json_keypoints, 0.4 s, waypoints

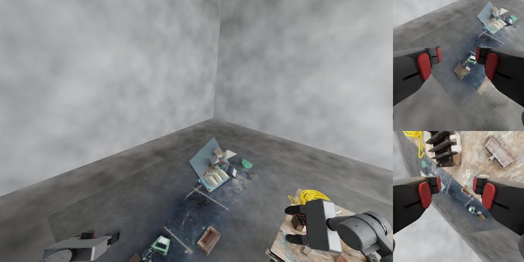R 720 -501 56, 60 2 -80, -79 21 -58, 106. L 702 437 -8, 74 4 -67, 2 -100 -3, 106. Base. Camera 121 1 824, 92 -2 -40, 0 -100 3
{"right": {"points": [648.7, -503.9, 152.1, 769.9, -514.6, 92.5, 671.1, -487.5, 19.5]}, "left": {"points": [613.6, 432.6, 72.5, 703.6, 374.3, -10.4, 700.6, 500.2, -6.3]}, "base": [0.0, 0.0, 0.000]}

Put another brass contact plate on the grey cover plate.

{"right": {"points": [634.8, -495.6, 152.0, 750.4, -533.2, 92.1, 659.8, -485.0, 19.3]}, "left": {"points": [613.5, 432.7, 72.5, 703.6, 374.4, -10.2, 700.7, 500.3, -6.2]}}
